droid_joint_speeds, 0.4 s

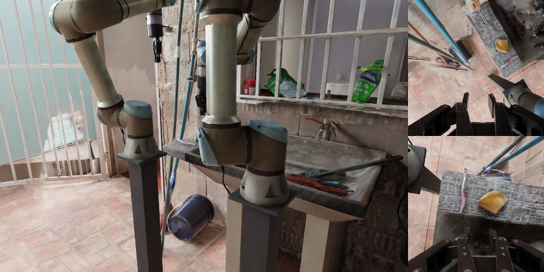R joints 134 -85 110 -121 -90 126, 280 157 166, 8 8 -99, 99 14 9, 38. L joints 100 -112 95 -73 -92 223, 285 478 404, 0 -4 -100, -53 -85 4, 36. Camera -718 -634 415, 75 60 -28, 62 -78 0

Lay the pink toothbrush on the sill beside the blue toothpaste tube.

[0.26, 0.44, -0.17, -0.06, -0.01, 0.31, 0.57, 0.00, 0.00, 0.00, 0.00, 0.00, 0.00, 0.59]
